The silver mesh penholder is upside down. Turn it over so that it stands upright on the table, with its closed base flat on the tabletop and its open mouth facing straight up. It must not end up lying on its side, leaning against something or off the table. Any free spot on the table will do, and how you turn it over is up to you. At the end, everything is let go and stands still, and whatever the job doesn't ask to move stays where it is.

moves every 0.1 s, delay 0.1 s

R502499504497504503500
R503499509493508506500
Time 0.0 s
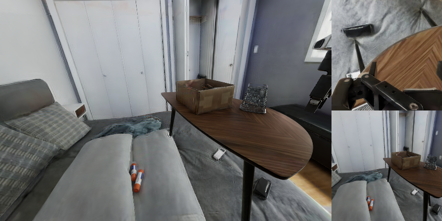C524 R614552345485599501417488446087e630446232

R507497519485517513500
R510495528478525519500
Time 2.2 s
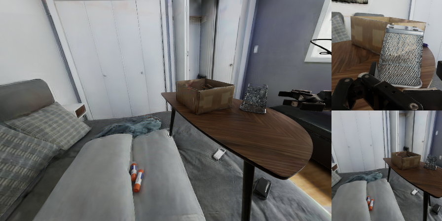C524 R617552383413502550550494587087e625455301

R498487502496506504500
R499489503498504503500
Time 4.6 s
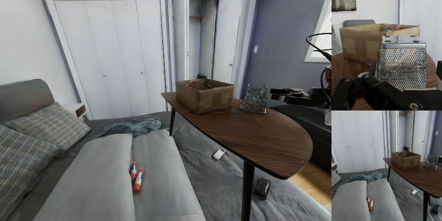C524 R608548388417500556556501583087e622451295

R475496516
R487496510500500499462
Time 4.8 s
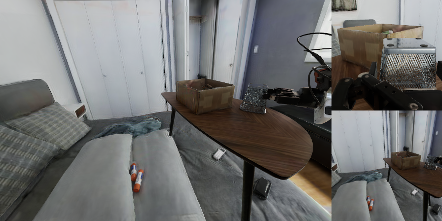C524 R602549391417500556555501583087e620451296

R495496506500501499462
R499496503500501500466
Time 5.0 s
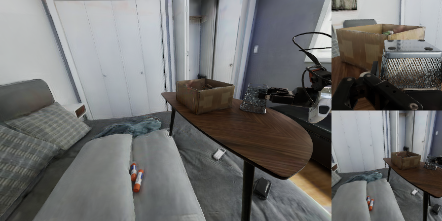C524 R600549393417500555555500583081e620451296

R500496501500500500472
R499496501500500500472
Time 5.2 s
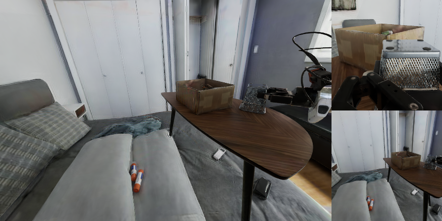C524 R600549393417500556556500583077e620451296

R499496501500500500472
R499496501
R499496501
R499496500
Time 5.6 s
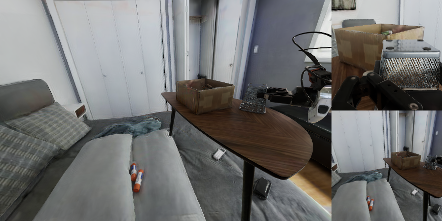C524 R600549393417500556556500583077e620451296

R500496500
R501490500
